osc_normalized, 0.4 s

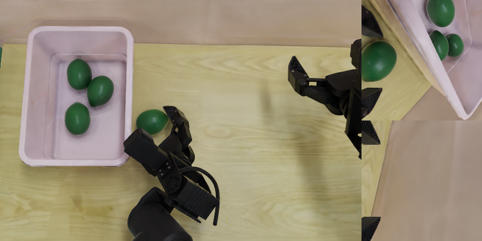R 477 -228 190, 79 12 -60, 16 -99 1, 108. L 385 101 33, 69 29 -66, 61 -72 32, 84. Camera 178 50 971, 22 -1 -98, -4 -100 0

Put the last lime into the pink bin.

[0.000, 0.000, 0.000, 0.000, 0.000, 0.000, -1.00, 0.023, 0.034, -0.048, 0.098, 0.104, 0.074, -0.57]
